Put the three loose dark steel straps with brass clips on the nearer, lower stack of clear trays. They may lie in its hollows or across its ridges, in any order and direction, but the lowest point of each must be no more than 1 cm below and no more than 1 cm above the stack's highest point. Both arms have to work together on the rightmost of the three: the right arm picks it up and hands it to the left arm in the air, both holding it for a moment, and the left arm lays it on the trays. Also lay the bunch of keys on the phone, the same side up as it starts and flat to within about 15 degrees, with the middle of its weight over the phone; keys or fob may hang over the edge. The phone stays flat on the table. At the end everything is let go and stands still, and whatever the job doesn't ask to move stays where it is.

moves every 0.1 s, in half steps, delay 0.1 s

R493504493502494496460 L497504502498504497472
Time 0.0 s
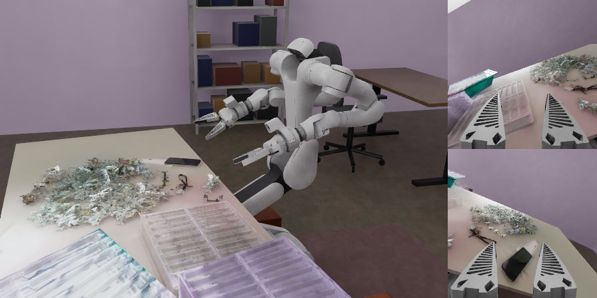C520 R469661757413538470457466584119e628622774 L511653633410532469479531593119e661624704

R485510489505490494460 L495508506497510492472
R463514477511480488460e418616575 L488516511494522487488e510538413
R449520465515470483472e359658602 L481520515490530482500e503552381
R429518449518458480480 L469526529487542475500
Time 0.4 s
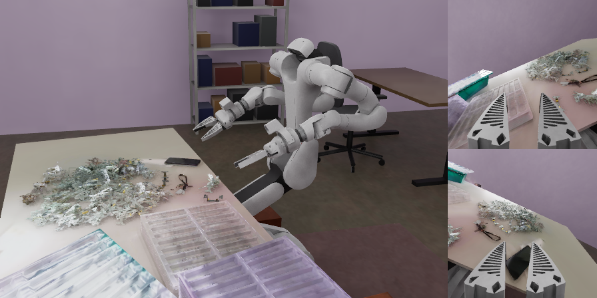C520 R467667754421548463445467577059e616635782 L510657634410538477491535593090e661629693

R414522442521450478500 L464528532487546470500
R404522445525450476500 L461528524484550470500
R398520451526450477500 L461532522482550471500
R402524449525448476500e228444580 L460532523482552471500
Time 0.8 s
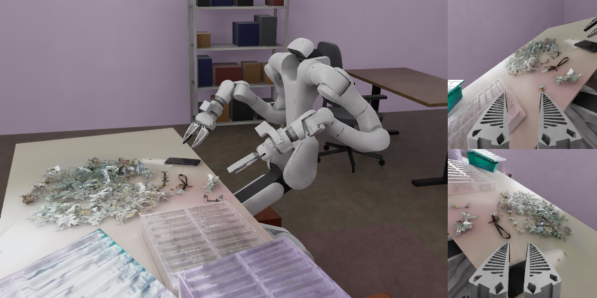C520 R454676741449568448416474547046e566657804 L505665641418557502530540587090e651640660

R401526454527450476500e251406557 L464534525483552468500
R399524470530454480500 L465534517483550468500e388424312
R396516472525456480500 L465534517483550468500e382398331
R406504477517466486500 L467536505478550469500
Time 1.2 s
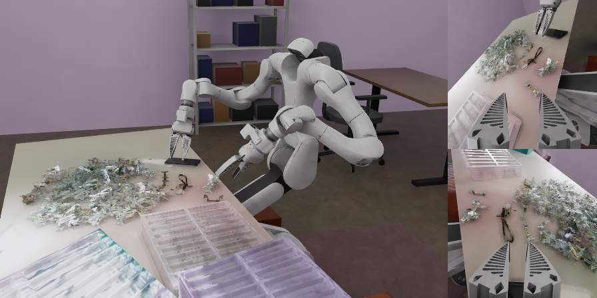C520 R442688729487585449401490508046e521642812 L499674649438575524568535565090e630634624

R416498480515472490500e375394462 L465532505480550470500
R434488485509480496500e414420467 L461526503480550470500e346384414
R440472490504490502500 L456518499481548472500e337374432
R470484492 L449510486479546476500e333372455
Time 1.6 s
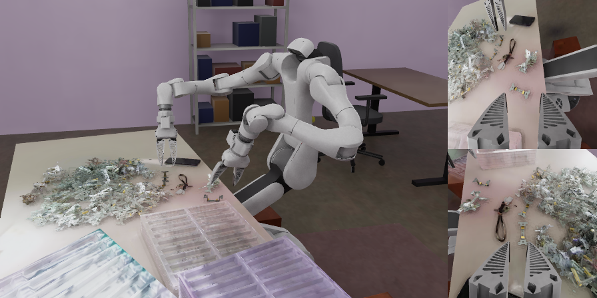C520 R432692726505590457401500489046e499626806 L496686656470589534593519532090e602615605

R492490491 L446506489479548476500e322368474
R499496496e493476515 L450502491481544476500e329366491
Re491472518 L448498487482540481500e338372507
R486486505 L450490484485532486500e369392515
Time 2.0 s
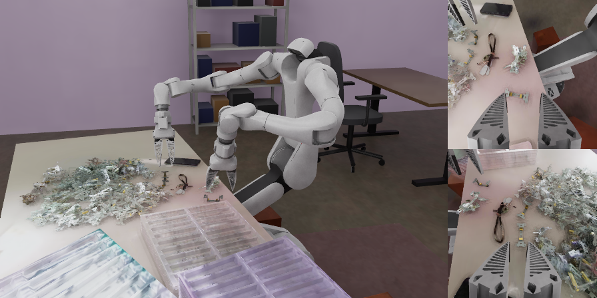C520 R431692724506590457401501488046e496623805 L494692660493594532600505507090e578600600

R493490500 L450482481487524492500e402416519
L453468484492512503500e452452511
R504502499e496484512 L476478497
R503502501e496484512 L497496502
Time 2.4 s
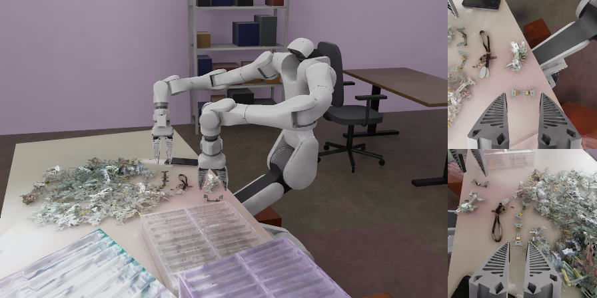C520 R430691724506590457401500488046e495621806 L487691657502597526600500493090e562587603

R489492502 L501500502
hold
hold
hold
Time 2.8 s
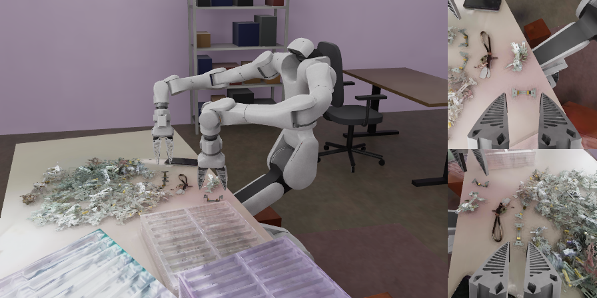C520 R429690724505590457401500487046e495619807 L487691657502596526600500493090e562587603

hold
hold
hold
hold
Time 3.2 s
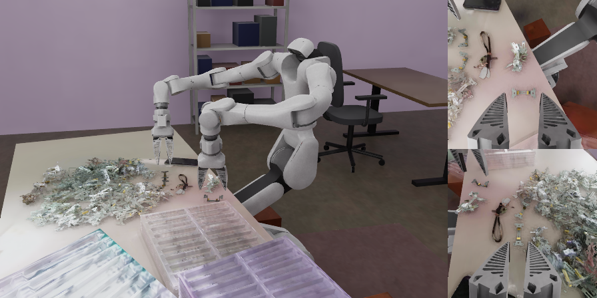C520 R429691725505590457401500488046e495619807 L487691657502596526600500493090e562587603

L501508502
L501514502
L499528503
L499538503e486490505
L500536500e485484506
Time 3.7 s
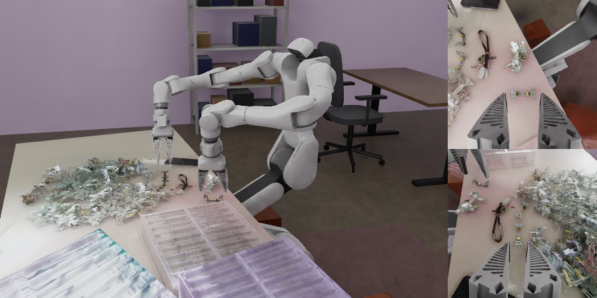C520 R430691725505590457401500488046e495619807 L489695658503596527600499493090e561588603

L487516499
L488514501
L495518503
L497516502e489486505
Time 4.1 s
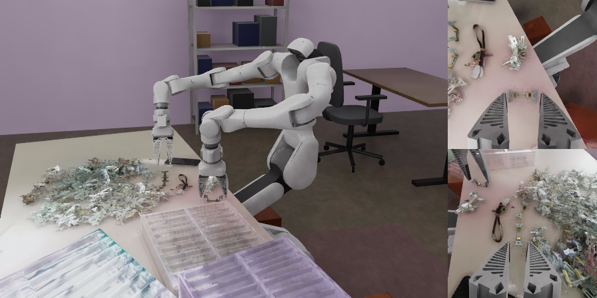C520 R430691725505590457401500488046e495619807 L488700658502596527600499493090e559586604

L498512501e486480505
L487496499
L490498500
L496502501
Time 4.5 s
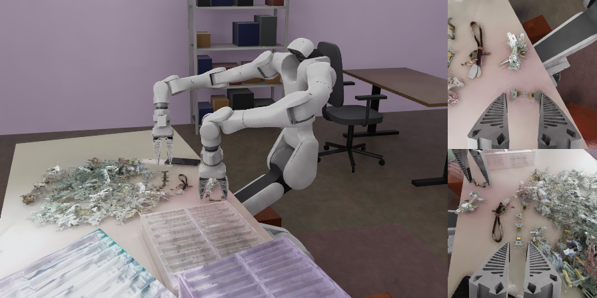C520 R430691725505590457401500488046e495619807 L488702659503596526600499493090e558584604

hold
hold
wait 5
R502506499 L504500502500506500500
R503512498 L508500504500512500500
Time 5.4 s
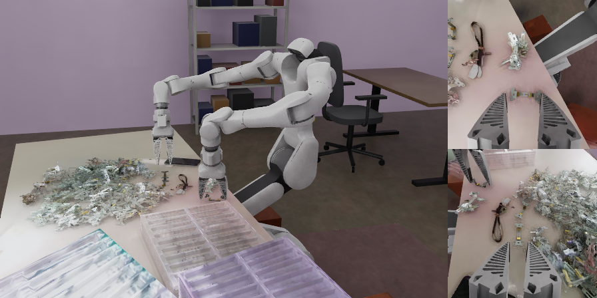C520 R429691724505590457401500488046e495619807 L488702659502596527600500492090e558584604

R507526495 L508502502499512498500
R511540495e503498508 L506500498498510501500
R511540495e502496506 L503498498498506501477e491476504
R492518496498502501500 L501498497498502501477e489472505
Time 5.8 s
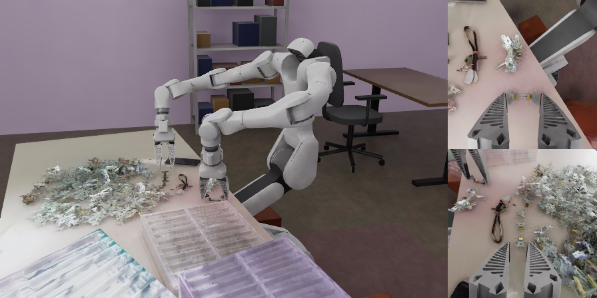C520 R431697724506590457401500487046e495620807 L490703660505596526599499486086e557584605

R494516495 L489490498498500501486
R504520495 L493492500500500500486
R508518497e498494504 L500484500500500500486
R506516498e499490506 L502476499
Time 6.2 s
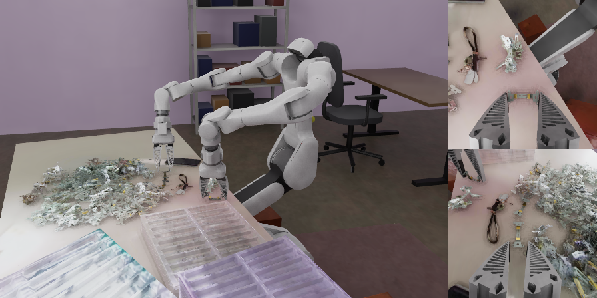C520 R430700723505590456401500488046e495620807 L489702660504596526599500485082e556580605

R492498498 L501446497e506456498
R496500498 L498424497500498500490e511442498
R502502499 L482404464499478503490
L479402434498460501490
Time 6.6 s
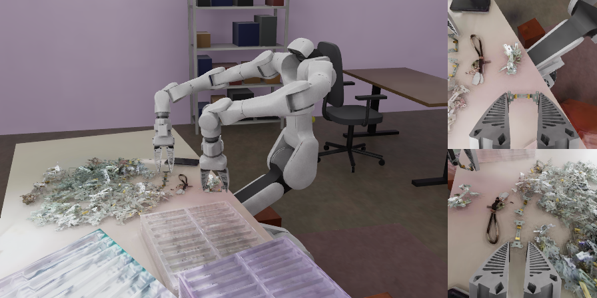C520 R430701723505590456401500488046e495619807 L490691659504596527599499488073e558574604

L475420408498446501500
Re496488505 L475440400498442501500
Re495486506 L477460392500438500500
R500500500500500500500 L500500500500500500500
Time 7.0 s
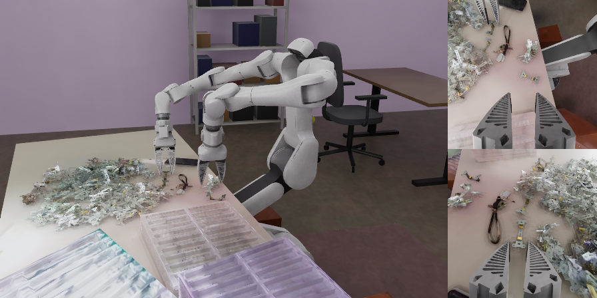C520 R431702723506590457401501488046e495618808 L485677642495596526597499524066e568568601

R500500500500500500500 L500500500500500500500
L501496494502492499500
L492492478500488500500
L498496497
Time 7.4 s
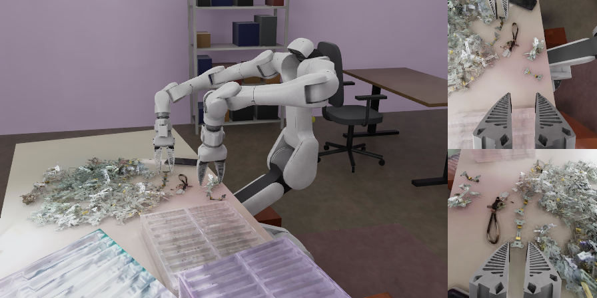C520 R431701723505590456401500488046e494617808 L485676639493596526596499528066e570568601

hold
hold
hold
hold
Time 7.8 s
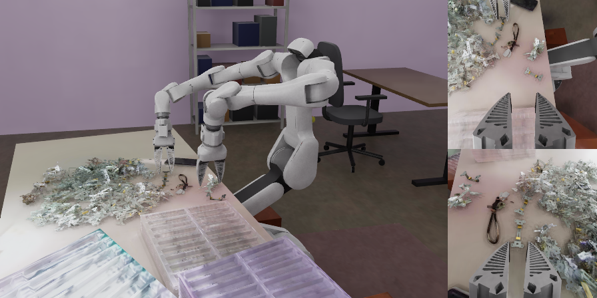C520 R431701723505590457401500488046e494617808 L485676639493596526596499529066e570568601

hold
hold
L501504509497504499531
L501506516496510501531
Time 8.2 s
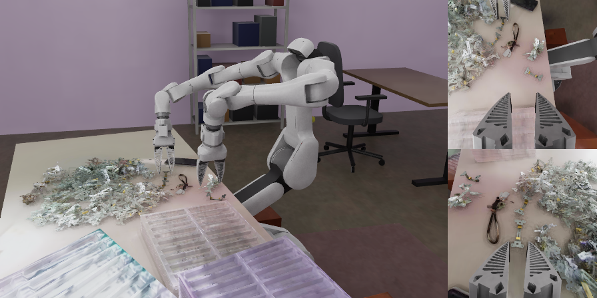C520 R431702723505590457401500488046e494617808 L485676639493596526596499529073e569567601

L506518537491522501517
L512528553488532501500
L517538571486542500500e445488523
L518544580483548500500e434486531
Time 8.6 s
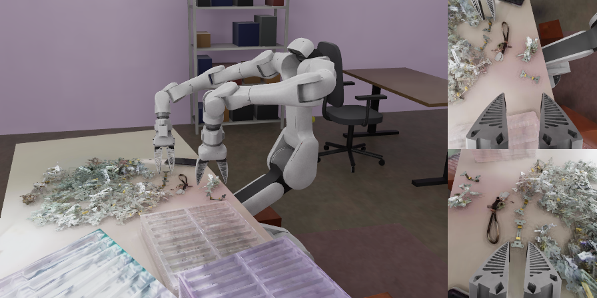C520 R431702723505590457401500488046e494617808 L487681647498598521599499514096e564567603

L508534568485544503500
L507536556487538502500
L508532536491526501500
L505522525496518501500
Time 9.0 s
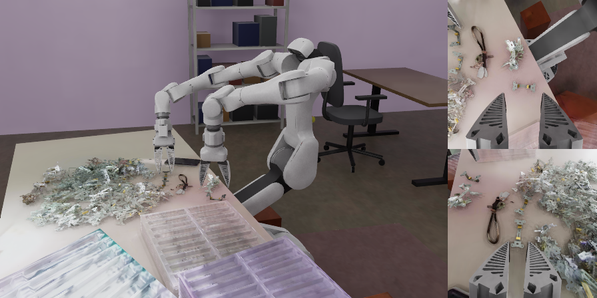C520 R431702723505590457401500488046e494617808 L490688659502599511599500487096e553566608

L502512511497508499500e485486513
L501504504e490484510
L491494501
L497496502
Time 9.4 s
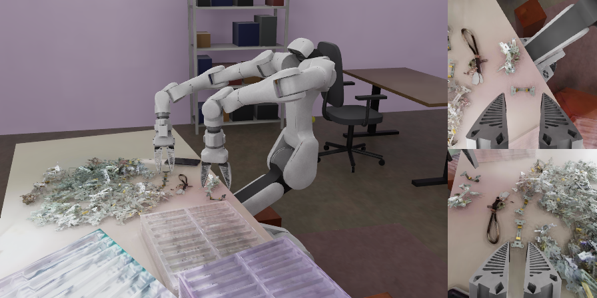C520 R431702723505590457401500488046e494617808 L490691661503600509598499482096e550565611

hold
hold
hold
L501508502
L501514502500502500500
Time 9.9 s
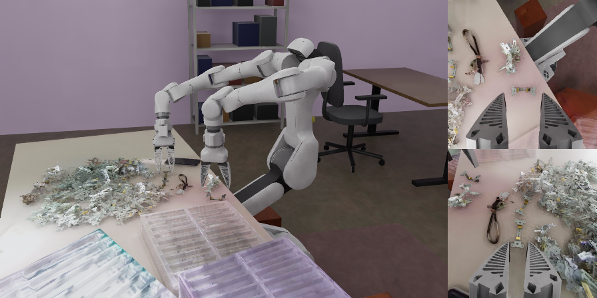C520 R431702723505590457401500488046e494617808 L490691661502600509598499482096e550565611

L501528502
L500538500499504503500
L502538499e488506508
L503532501e487504509
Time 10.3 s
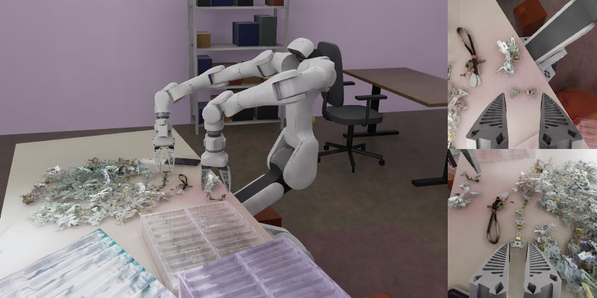C520 R431702723505590457401500488046e494617808 L491696661502600509598500480096e549567611

L494518502
L497516499
L502516499
L499512498
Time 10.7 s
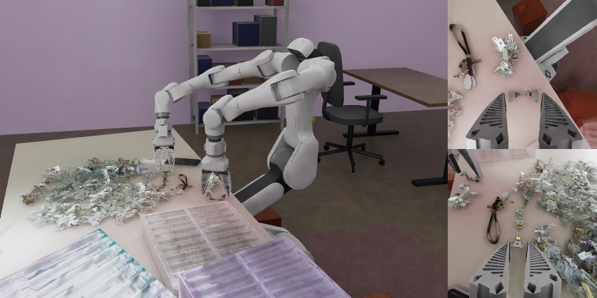C520 R431702723505590457401500488046e494617808 L491700662502600509598500480096e547568612

L498510497
L498508497
L498506497
L496502498
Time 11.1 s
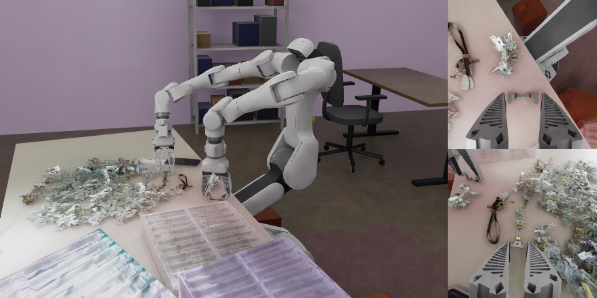C520 R431702723505590457401500488046e494617808 L491702662502600509598500480096e547569612

L498502497
L498502497
L498502497
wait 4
L500500500500500500471
L500500500500500500471
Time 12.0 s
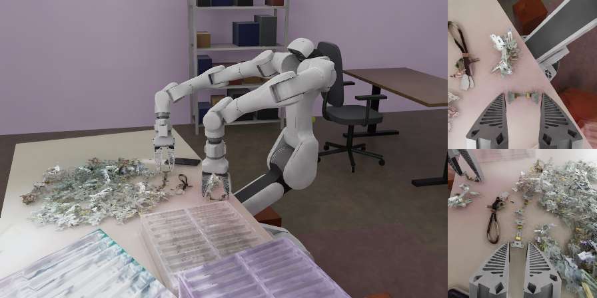C520 R431702723505590457401500488046e494617808 L491702662502600509598500480088e547569612

L500500500500500500487
L500498500500500500490
L500498500500500500490
L500498500500500500490
L500486500
L500474500
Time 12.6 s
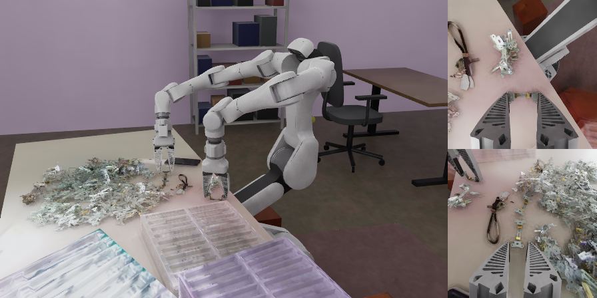C520 R431702723505590457401500488046e494617808 L491702661501600509598500480078e547569612

L500444500
L502420499500496500490
L492408467500476500490
L483406436500458500490
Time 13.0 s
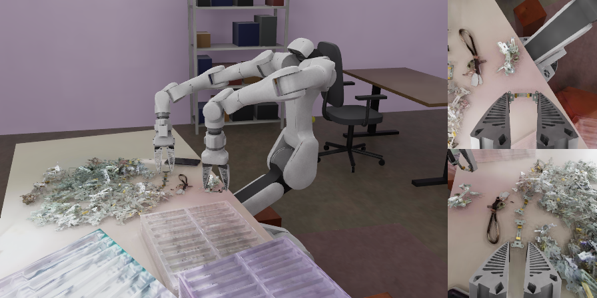C520 R431702723505590457401500488046e494617808 L490691660501600508599500483078e551564611

L477422409501446502490
L474440399501440502490
L475460393502436499490e532480490
L475470393502438499490e521486495
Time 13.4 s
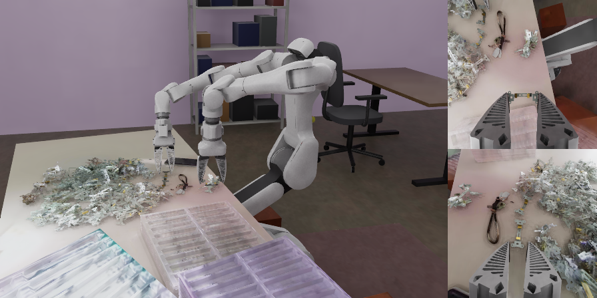C520 R431702723505590457401500488046e494617808 L486677642498600509598500520078e559558607

L470482389498438501490
L472492388501438502490
L478502391502438499490
L478504394502440499490
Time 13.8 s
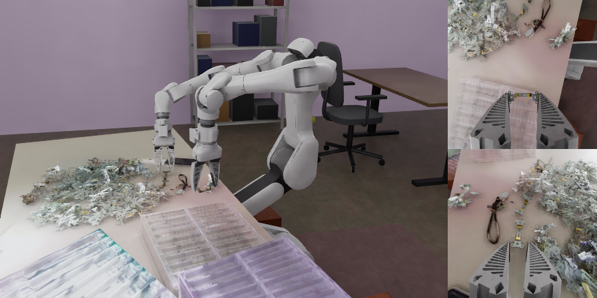C520 R431702723505590456401500488046e494617808 L480674619494600507580501560078e561558606

L480508412500450500490
L485512425500458500490
L492526452502470499490
L496536469502480499490
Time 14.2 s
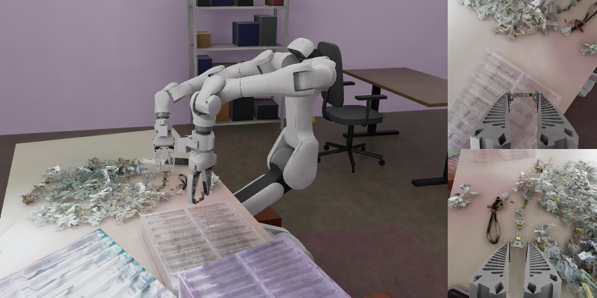C520 R431702723505590456401500488046e494617808 L476675601491600504556502583078e558561607

L500538490503490498490
L502534499
L499524506
L498518508
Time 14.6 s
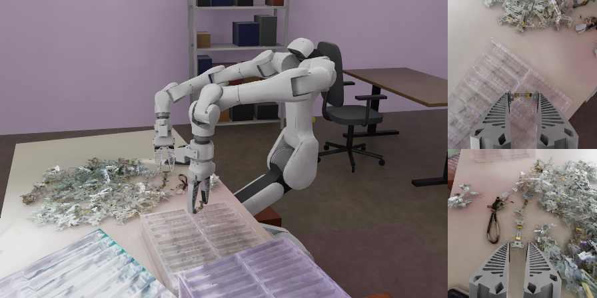C520 R431702723505590456401500488046e494617808 L476682597492600504550501586078e556565607

L498512508
L497510507
L497508507
L497506507
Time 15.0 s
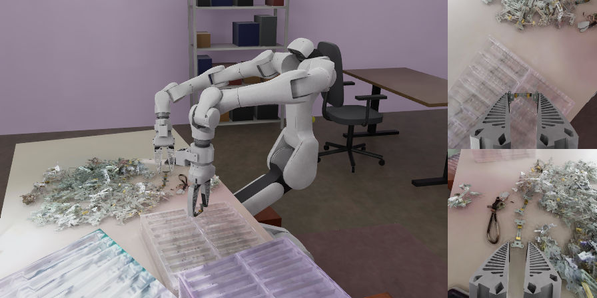C520 R431702723505590456401500488046e494617808 L476685597492600504550501586078e555566607

L498502508
L497500507e498492504
L497500507e498490504
L493494505
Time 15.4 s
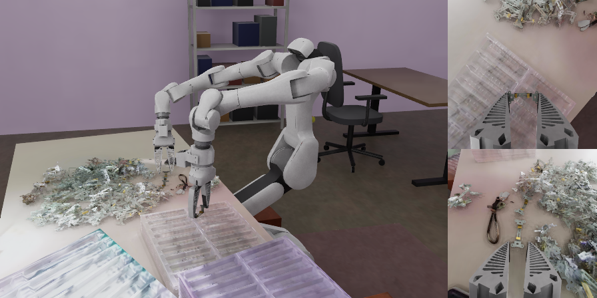C520 R431702723505590456401500488046e494617808 L476686598493600504550500586078e555566607

L495496506
L501500504
hold
hold
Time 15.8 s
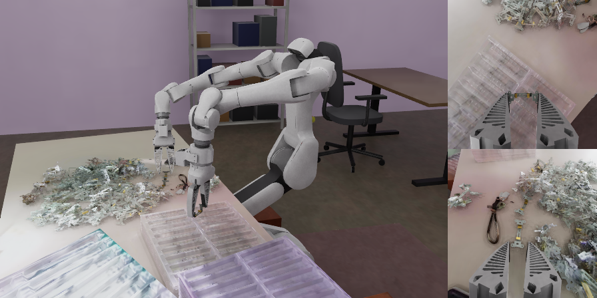C520 R431702723505590456401500488046e494617808 L475685598492600504550500586078e555565607

hold
hold
hold
R500500500500500500476 L498500501500498500519
